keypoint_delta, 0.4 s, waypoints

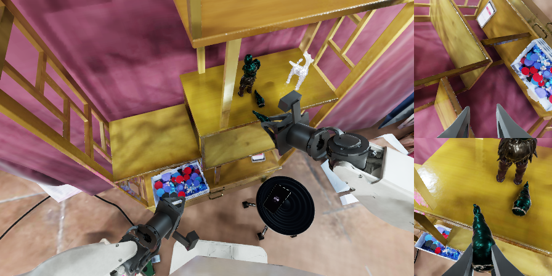R 160 470 295, -50 54 68, 81 0 59, 16. L -82 646 119, 41 64 64, -36 76 -54, 27. Base. Head 6 62. Camera 1119, 0 88 47, 100 0 0

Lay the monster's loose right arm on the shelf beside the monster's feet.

R473498538511508503505508496 L500500500498504498502497502 B500500499 E500501
